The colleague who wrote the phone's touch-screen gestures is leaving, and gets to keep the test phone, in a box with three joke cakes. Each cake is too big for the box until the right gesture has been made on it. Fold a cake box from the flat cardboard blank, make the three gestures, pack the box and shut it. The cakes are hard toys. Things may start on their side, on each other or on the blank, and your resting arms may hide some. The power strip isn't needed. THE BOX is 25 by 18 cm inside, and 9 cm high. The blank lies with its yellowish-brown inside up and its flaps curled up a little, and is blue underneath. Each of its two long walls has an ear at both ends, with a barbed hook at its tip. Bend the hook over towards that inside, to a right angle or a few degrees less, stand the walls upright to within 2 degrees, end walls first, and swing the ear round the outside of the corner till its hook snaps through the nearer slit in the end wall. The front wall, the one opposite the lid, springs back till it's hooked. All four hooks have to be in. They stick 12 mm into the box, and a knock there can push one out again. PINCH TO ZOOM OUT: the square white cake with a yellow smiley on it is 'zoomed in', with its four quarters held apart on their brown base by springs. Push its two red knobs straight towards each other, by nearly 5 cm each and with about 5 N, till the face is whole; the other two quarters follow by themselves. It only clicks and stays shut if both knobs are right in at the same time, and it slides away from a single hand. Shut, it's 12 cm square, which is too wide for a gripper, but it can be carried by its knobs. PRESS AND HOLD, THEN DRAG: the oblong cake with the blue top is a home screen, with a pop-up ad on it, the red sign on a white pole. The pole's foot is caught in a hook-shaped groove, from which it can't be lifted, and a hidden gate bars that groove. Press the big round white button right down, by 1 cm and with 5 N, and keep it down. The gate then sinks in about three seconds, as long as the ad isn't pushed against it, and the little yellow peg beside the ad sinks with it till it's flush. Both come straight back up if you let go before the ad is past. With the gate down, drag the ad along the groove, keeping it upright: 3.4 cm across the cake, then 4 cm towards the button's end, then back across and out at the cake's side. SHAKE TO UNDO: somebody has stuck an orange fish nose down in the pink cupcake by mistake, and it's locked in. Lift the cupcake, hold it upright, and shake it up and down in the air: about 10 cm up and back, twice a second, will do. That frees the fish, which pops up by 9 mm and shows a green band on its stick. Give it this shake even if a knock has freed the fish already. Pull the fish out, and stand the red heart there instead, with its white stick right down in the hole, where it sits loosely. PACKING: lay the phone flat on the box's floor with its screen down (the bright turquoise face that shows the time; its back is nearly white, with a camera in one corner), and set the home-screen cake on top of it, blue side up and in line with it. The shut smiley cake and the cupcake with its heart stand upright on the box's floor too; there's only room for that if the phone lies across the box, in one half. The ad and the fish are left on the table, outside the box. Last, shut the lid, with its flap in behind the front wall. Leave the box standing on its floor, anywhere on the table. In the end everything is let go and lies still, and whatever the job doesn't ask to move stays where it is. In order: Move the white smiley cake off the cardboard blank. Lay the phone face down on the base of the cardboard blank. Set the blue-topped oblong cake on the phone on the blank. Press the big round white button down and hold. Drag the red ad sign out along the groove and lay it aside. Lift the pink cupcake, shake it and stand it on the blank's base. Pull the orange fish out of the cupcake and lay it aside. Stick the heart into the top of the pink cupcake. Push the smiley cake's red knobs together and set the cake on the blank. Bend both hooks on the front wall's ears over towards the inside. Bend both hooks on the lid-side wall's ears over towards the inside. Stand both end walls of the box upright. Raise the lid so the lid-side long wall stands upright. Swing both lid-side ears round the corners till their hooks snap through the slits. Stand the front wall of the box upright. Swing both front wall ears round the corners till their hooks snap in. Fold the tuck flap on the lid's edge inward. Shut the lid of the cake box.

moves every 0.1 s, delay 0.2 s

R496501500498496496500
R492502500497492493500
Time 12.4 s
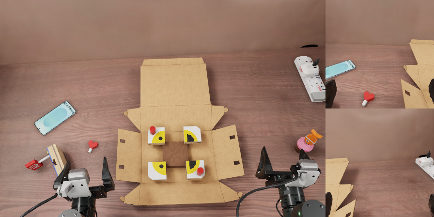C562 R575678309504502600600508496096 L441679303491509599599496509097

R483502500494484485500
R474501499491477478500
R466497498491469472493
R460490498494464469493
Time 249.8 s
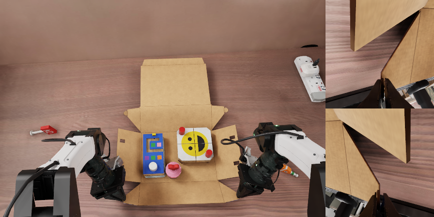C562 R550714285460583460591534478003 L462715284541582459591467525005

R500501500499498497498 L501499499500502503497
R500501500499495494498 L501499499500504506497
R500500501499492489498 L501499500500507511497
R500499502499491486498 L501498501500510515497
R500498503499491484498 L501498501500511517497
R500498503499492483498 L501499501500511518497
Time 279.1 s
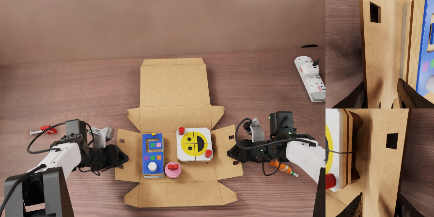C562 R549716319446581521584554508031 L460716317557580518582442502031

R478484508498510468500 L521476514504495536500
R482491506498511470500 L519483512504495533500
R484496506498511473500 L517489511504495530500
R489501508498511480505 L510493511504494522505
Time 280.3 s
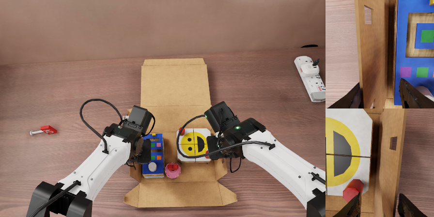C562 R538706319500597524600499506035 L471710317499599516600501503036

R495505502497505501500 L507492509504499500500
R495505502497505501500 L508492509504500500500
R495505502497505501500 L508492509504500500500
R495505502497505501500 L507492509504500500500
R495505502497505501500 L507492509504500500500
R495505502497505501500 L508492509504500500500
R495505501497504501500 L508492509504500500500
R495505499497502501500 L507492509504500499500
R496503499 L508492509504499499500
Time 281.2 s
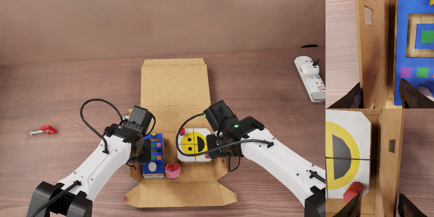C562 R538706320501597523600498503035 L471710317498599517600501503036

R497503498 L507492509503499499500
R496503498 L507493509504499500500
R496503498 L507492509504500500500
R497503498 L507493508504500500500
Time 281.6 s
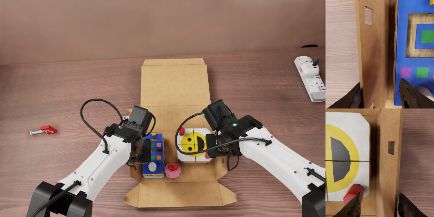C562 R538706320502597523600498501035 L471710317498599517600501503036

R497503498 L507493508503500500500
R496503498 L507493508503500500500
R497503498 L507493509504500499500
R497503498 L507493508504500500500
R496503498 L507493508503500500500
R495504497 L510490512505499500500
R494505496497499502500 L513487516507499499500
R494505496497499502500 L512487515506499499500
R494505496497499502500 L511489513506499499500
R495504497 L507494508503499499500
R497502498499499501500 L503499503501500500500
R497502498 L503499503
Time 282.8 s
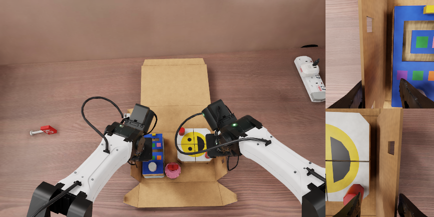C562 R538706320502597523600498501035 L472708318498598519600502503036

R497501498 L504498503
R497501498 L504498503
R497501498 L504498503
R497501498 L504498503
R497501498 L504498503
R497501498 L504498503
R497501498 L503498503
R498501498 L503498503
R498501498 L503498503
R498501498 L503498503
R498501498 L503498503
R498501498 L503498502
R498501498 L503498502
R498501498 L505497503502500498500
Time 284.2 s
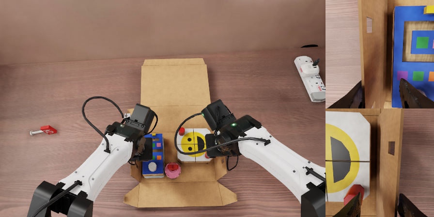C562 R538707320502597522600498501035 L472708319497598519600502503036

R498501498 L507496505502500497500
R498501498 L507496504502500497500
R499501498 L507496504502500497500
R499501498 L504497503501500498500
R499501498 L502498501
R499501498 L503498502
R499501498 L503499502
R499501498 L503498502
R499501498 L503498502
R499501498 L503499501
R501501498 L503498502
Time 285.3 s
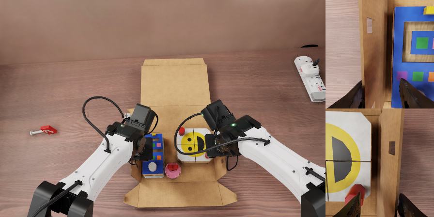C562 R537707320502597522600498502035 L472708319497598519600503503036

R501501499 L503498501
R501501499 L503498502
R501501499 L503498502
R501501499 L503498502
R501501499 L503498502
R501501499 L503498502
R501501499 L503499501
R501501499499500500465 L502499501501500499464
R501501499499500500465 L502499501500500499465
R502501499499501500487 L502499500500500499487
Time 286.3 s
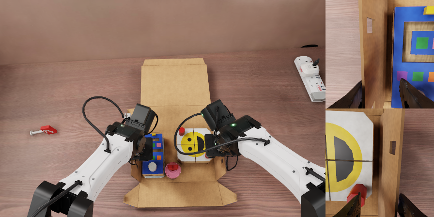C562 R537707320501598522600499502024 L472708319497598519600502503025

R502501499
R502501499
R502501499
R502501499
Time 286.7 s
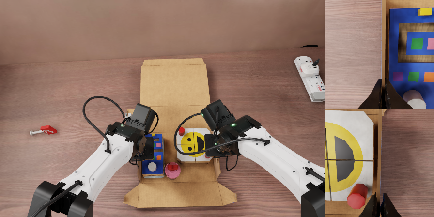C562 R536707320500598522600499501003 L473708319499598519600501503003

R502501499
R502501499
R502501500
R502501499
hold
R502501499
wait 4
R500500500 L499499500500500500529
R498500501 L500499500500500500529
R499500501 L501484502502500499518
L501470503503501499500
L497456512507506496500
L494448521510511494500
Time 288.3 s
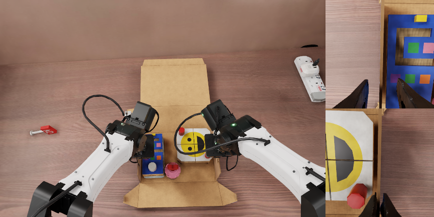C562 R537707320500598522600500501003 L473706320499598521600500505030

L492458538515521491493
L489471552519528490493
L490493557520535490492
L494510554518539490495
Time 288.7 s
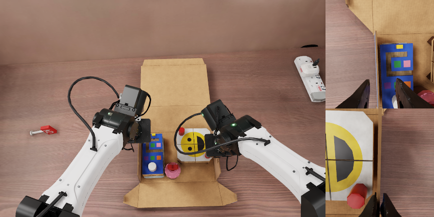C562 R537707320500598522600500501003 L473690332509593536600491497026

L497520551516541490493
L498517549518541489495
L500506551523541487493
L501501550526541485495
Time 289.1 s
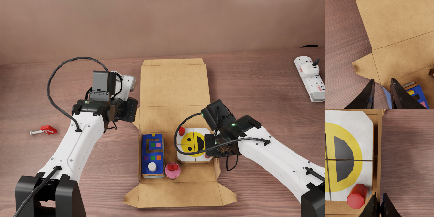C562 R537707320500598522600500501003 L468690354533580550592484465016

L503508544526541485495
L503515539526541484500
L502535535523536485500
L500551533521530487500
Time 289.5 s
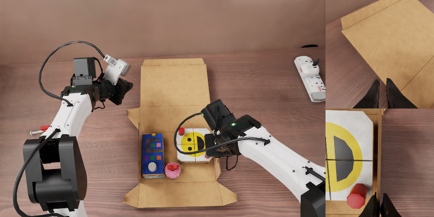C562 R537707320500598522600499501003 L465692374560560552572486433007

L500562523517524489500
L499565514515520491500
L508550508511516492495
L517537506509513493495
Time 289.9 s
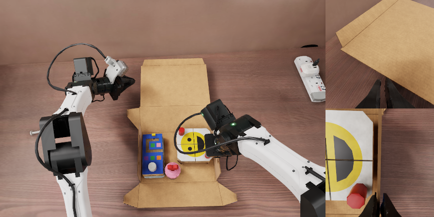C562 R537707320500598521600499501003 L466709388579543543550493414006

L529520506506509495500
L539513504502506497500
L540493498499506498500
L531478494498506498500
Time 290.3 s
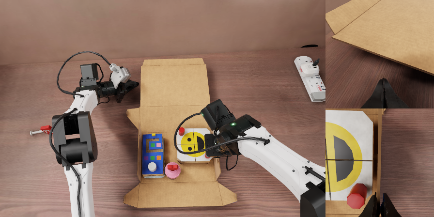C562 R537707320500598521600499501003 L470719393585536539542500409000

L516459489502508498500
L514439484507511498500
L513429479511513498500
L512421477514514497500
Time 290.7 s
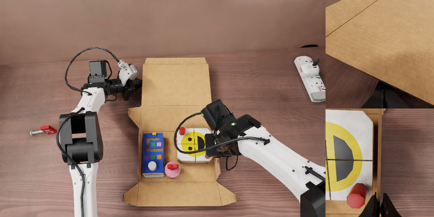C562 R537707320501598521600499499003 L475719393585538536542494409000

L511424472514515496500
L510429468513515495500
L509437462512515494500
L509444457511515493500
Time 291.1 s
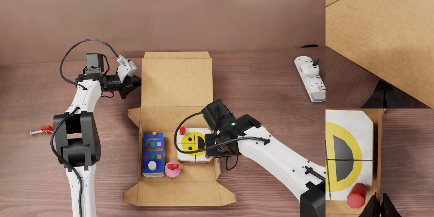C562 R537707320501598521600499499003 L475708387586542530537491407000

L508447454510514492500
L508449453510514491500
L508454452510511492500
L507457452510509492500
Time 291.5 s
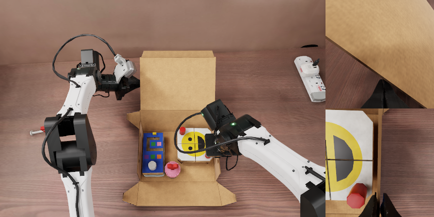C562 R537707320501598521600499499003 L475696376588542522528492404000

L507462455508507492500
L508466461507506492500
L508468467507506492500
L509469470506506491500
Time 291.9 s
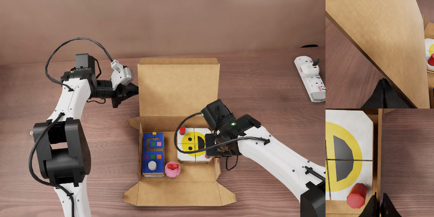C562 R537707320501598521600499499003 L475690365589542520524494403000

L509469472506506491500
L509468471505505491500
L509468472505505491500
L510469472505505491500
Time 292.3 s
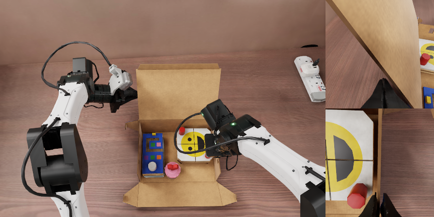C562 R537707320500598521600499501003 L475687359589542520524496403000

L510475481504505492500
L510482488503505492500
L510484490503505493500
L510484490504505493500
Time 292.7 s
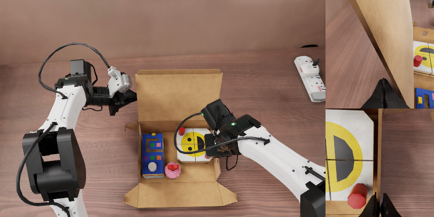C562 R536707320500598521600499501003 L475684356589542520524496403000

L500488496504504492500
L490492502504504492500
L477492504504503492500
L468496503505503492500
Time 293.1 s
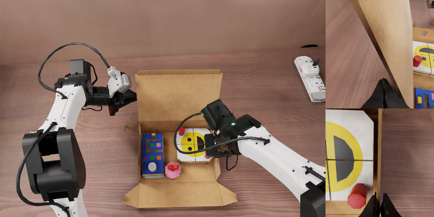C562 R536707320500598521600499502003 L474683356589542520523496403000

L464500497499496498500
L462502494494488504500
L476507489482482508500
L488508486473477510500
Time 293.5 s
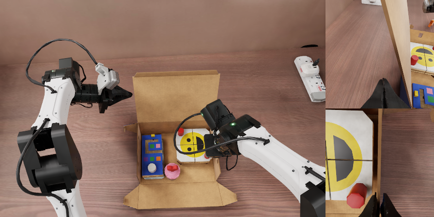C562 R536707320500598521600499503003 L466682356590539519524492403000

L496509485467474511500
L499515484462471511500
L502521484460471511500
L500524484460470512500
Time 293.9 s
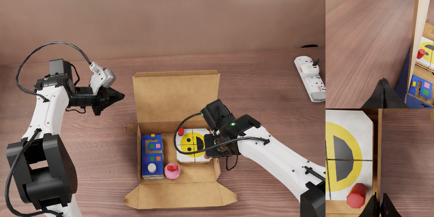C562 R536707320500598521600499503003 L462683355580553529546478414000

L494522489463469513500
L490519492464468513500
L488520494465469514500
L487526495466469515500
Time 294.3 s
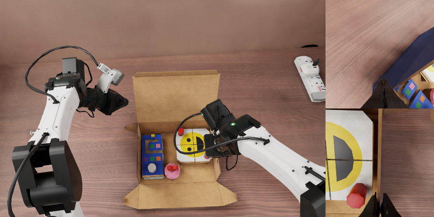C562 R536707320500598521600499503003 L464688353565572524571456445000

L488532493468473513500
L489532491471476511500
L490522493479483509500
L491514495486487507500
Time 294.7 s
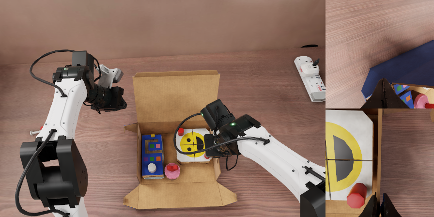C562 R536707320500598521600499503003 L462692352549586515587453483000

L493512495491493504500
L495512494493497503500
L497512494494500502500
L498511494495501501500
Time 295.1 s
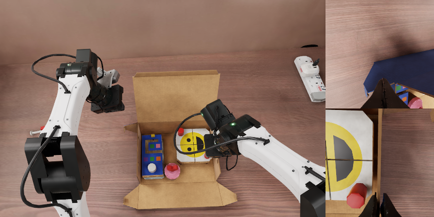C562 R536707320500598521600499503003 L460694352542590511590457501000

L499511494496502501500
L499511494496502501500
L499511494496502501500
L499511494496502501500
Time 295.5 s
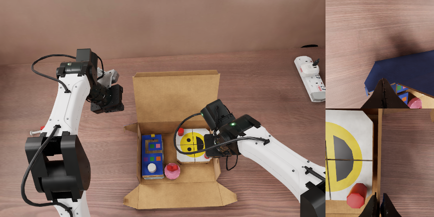C562 R536707320500598521600499503003 L460694352542590510591458503000

L499511494496502500500
L499511493496502500500
L499509495497502500500
L499507495
L499507495
L499507495
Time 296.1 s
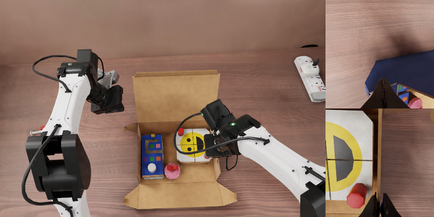C562 R536707320500598521600499503003 L460695352541591509591458503000

L499507495
L499507496
L499506496
L499506496
L499506496
L499505497
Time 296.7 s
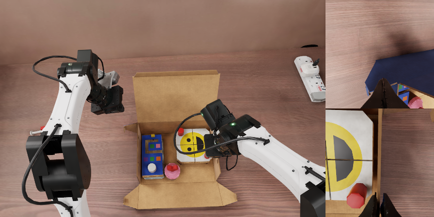C562 R536707320500598521600499503003 L460695351541591508591458504000

L499505497
L499505497
L499505497
L499504497
L499504497
L499503497
L499503497
L499503497
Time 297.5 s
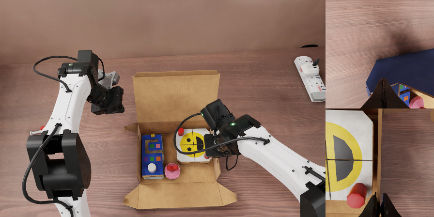C562 R536707320500598521600499503003 L460696351541591508591458503000

L499503497
L499503497
L499503497
L500503497
L500503497
L500502498
L500502498
L500502498
L500502498
L500502498
L500502498
L499502498
R502500500501502500528 L499502498
R502500500501502500528
R504488502502502499518
R510475506504504497500 L500500498
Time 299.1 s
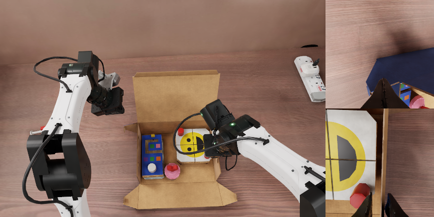C562 R534707320497598520600502504020 L460696351541591507591458503000

R515459504505504499500 L499500497
R519445505507505501500 L499499497
R531440508506504508490 L499498497501499500500
R542441515505504514490 L499496497
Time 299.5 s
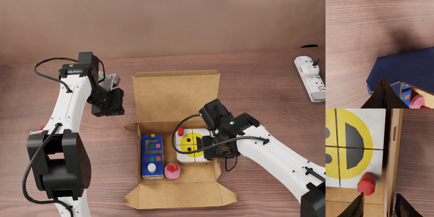C562 R534704316496599515600503506029 L460697350542591505591458503000

R542464539500503521483 L499494498
R534485558496500525488 L499490502504499500500
R521502566495498521493 L498488503504499500500
R513511562496497516500 L498487504505499500500
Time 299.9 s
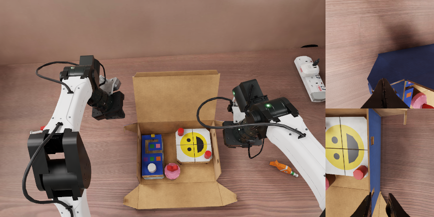C562 R544691323478597513598522501010 L460700348542591502591458504000

R507505552500498510500 L498487504505499500500
R507501545503500506500 L498488504505499500500
R510497530503502502496 L498488505505499500500
R513496521502503499500 L499488505505499500500
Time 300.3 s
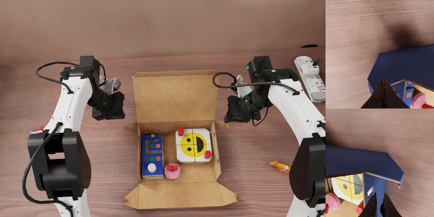C562 R545698341460591504592540502003 L460700348542591502591458504000

R515494513502504497500 L499487505505499500500
R517493509502505496500 L498487505505499500500
R518494506501505495500 L498487505504499500500
R519494505501505495500 L499487505504499500500
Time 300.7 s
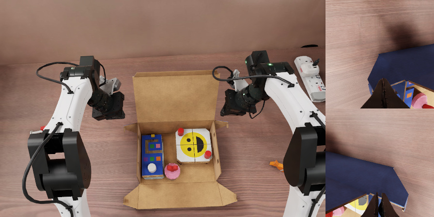C562 R542699348454589504589546505000 L460700348542591502591458504000

R519494506501505494500 L499487505505499500500
R519494505501505494500 L499487505505499500500
R519494506501505494500 L499487505505499500500
R519495505501505494500 L499487505504499500500
R519495505501505494500 L499487505504499500500
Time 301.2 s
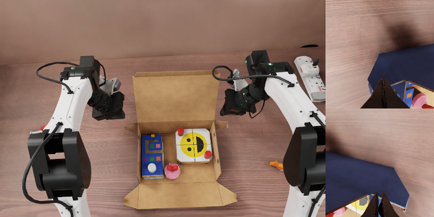C562 R542699349453588504588546505000 L460700348542591502591458504000

R519495505501505494500 L498487505505499500500
R519495505501505494500 L499487505505499500500
R519495505501505494500 L499487505505499500500
R519495505501505494500 L499487505504499500500
R500500500500500500500 L500500500500500500500
R500500500
R499501498
R502501499
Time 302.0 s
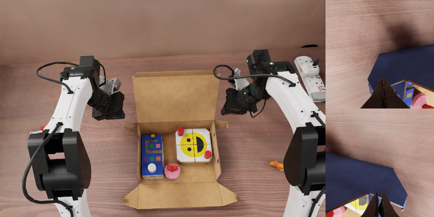C562 R543698349454588505589546505000 L460700348542591502591458504000

R502501499
R502501499 L499496502501500500500
R503501499 L499490504504499500500
R503501499 L498487506505499500500
R503501499 L498487505504499500500
R503501499 L498487505504499500500
R503501499 L499487505505499500500
R502501499 L499487505505499500500
L498487505504499500500
L498488505504499500500
R502501499 L499487505505499500500
R502501499 L499487505505499500500
L499487505504499500500
L498487505504499500500
L499487505505499500500
L499487505505499500500
L498487505504499500500
L498487505504499500500
R506499500500502498500 L499487505505499500500
R514497503500504495500 L499487505505499500500
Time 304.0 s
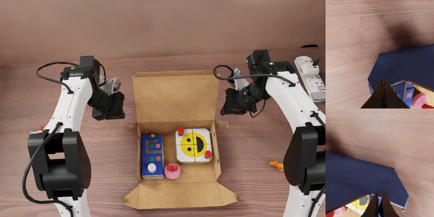C562 R542699349453588504588547506000 L460700348542591502591458504000

R517496504500505494500 L498487505504499500500
R515495505501505496500 L498487505504499500500
R509493507502504498500 L499487505505499500500
R505493506502503499500 L499487505505499500500
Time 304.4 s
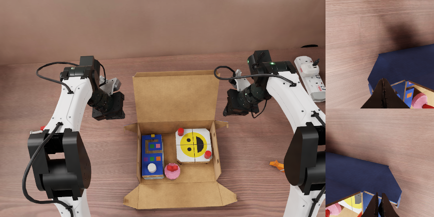C562 R545699348456590504590543504000 L460700348542591502591458504000

R503492506503502499500 L499487505504499500500
R502492506503502500500 L498487505504499500500
R502492505502502500500 L498487505505499500500
R501492504 L499487505505499500500
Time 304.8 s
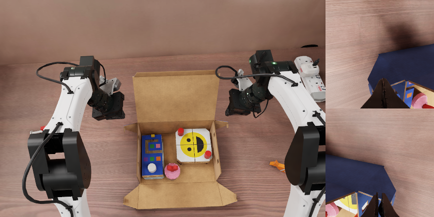C562 R546700349458591504591542503000 L460700348542591502591458504000

R502492505 L499488505504499500500
R502492505503502500500 L498487505504499500500
R502492505503502500500 L498487505505499500500
R502492504 L498487505505499500500
R501492504 L499487505504499500500
R501492504 L498487505504499500500
R501492504 L498487505505499500500
R501492504 L498482507506498500500
R501492504 L497477509508498501500
R501492504 L497477509508498501500
R501492504 L497478509508498501500
R501492504 L498483507506498500500
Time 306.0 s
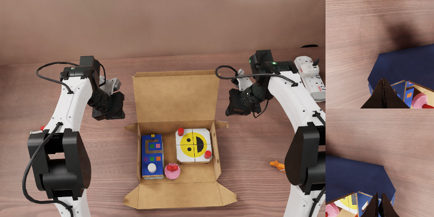C562 R547700349458591504591542501000 L460700348542591502591458504000

R501493504 L499488504504499500500
R501493503 L499488504504499500500
R501494502 L499487504504499500500
R501494502 L499487504504499500500
